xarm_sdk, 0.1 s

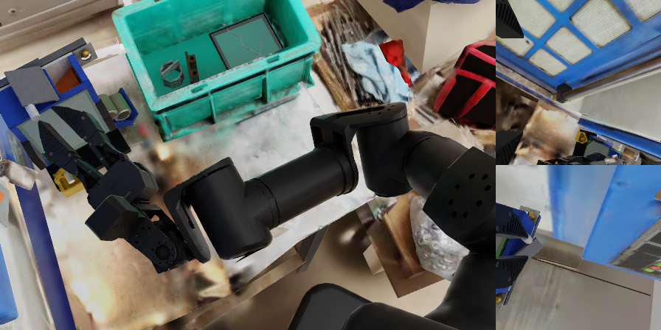R 585 -163 268, 96 -29 4, -28 -91 30, 23. L 265 227 540, 56 -11 -82, -18 -98 1, 108. Camera 178 19 1032, 16 -31 -94, -88 -47 0
right.set_servo_cartesian([584.6, -163.4, 268.2, 82.8, -72.4, 80.3])
right.set_gripper_position(184)
left.set_servo_cartesian([265.0, 227.4, 539.9, 179.2, -34.9, -9.6])
left.set_gripper_position(850)

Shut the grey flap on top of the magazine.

right.set_servo_cartesian([584.2, -159.8, 273.6, 89.6, -70.8, 75.4])
right.set_gripper_position(177)
